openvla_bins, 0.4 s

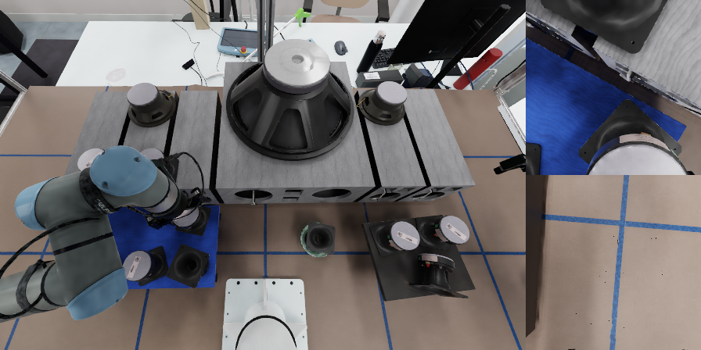R 813 -14 691, 2 39 92, 100 -8 1, 88. L -219 114 604, -1 39 92, 84 -49 22, 81. Camera 811, 1 -39 -92

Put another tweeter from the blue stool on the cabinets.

128 128 128 128 128 128 255 120 88 82 128 120 108 119
